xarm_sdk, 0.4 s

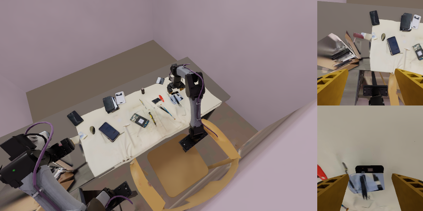R 385 -451 31, -2 1 -100, -23 -97 -1, 83. L 271 357 310, 47 0 -88, 2 -100 1, 93. Camera -105 67 939, 43 -30 -85, -58 -82 0
right.set_servo_cartesian([385.1, -451.2, 31.3, -179.5, 1.3, -13.3])
right.set_gripper_position(762)
left.set_servo_cartesian([270.9, 356.6, 309.9, 179.4, -28.2, 1.6])
left.set_gripper_position(850)

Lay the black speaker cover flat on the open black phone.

right.set_servo_cartesian([386.9, -452.8, 10.9, -179.6, 0.4, -13.0])
right.set_gripper_position(748)
